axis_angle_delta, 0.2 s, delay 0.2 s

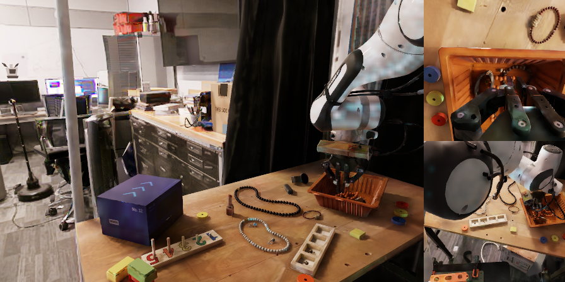R 452 -402 77, 0 -1 -100, 98 18 0, 7. Camera 128 478 466, 70 -67 -25, -69 -72 -3

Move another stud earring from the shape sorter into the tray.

position: 0.5 -0.8 -2.3; rotation: 0.83 0.42 0.36 0.8; gripper: 0.0
